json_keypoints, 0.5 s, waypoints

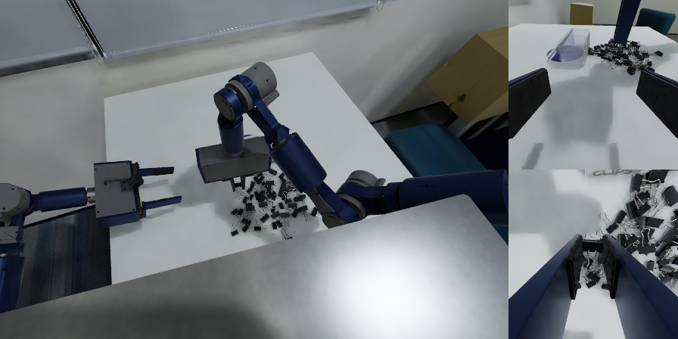R 423 -46 83, 7 0 -100, -2 -100 0, 18. L 464 124 85, 12 -93 -35, -99 -12 0, 86. Base. Head -14 58. Camera 117 -14 655, 51 -13 -85, -24 -97 0
{"right": {"points": [415.1, -45.1, 202.4, 423.6, -26.7, 82.7, 422.9, -64.5, 82.8]}, "left": {"points": [450.1, 235.5, 127.7, 411.3, 117.6, 85.2, 516.5, 130.5, 85.6]}, "base": [0.0, 0.0, 0.000], "head": [-0.245, 1.011]}

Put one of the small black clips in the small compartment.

{"right": {"points": [512.7, -82.8, 201.4, 531.6, -70.2, 82.9, 532.5, -95.4, 83.1]}, "left": {"points": [450.1, 235.6, 127.6, 411.4, 117.7, 85.1, 516.6, 130.7, 85.4]}, "base": [-0.2, 0.2, -0.001]}
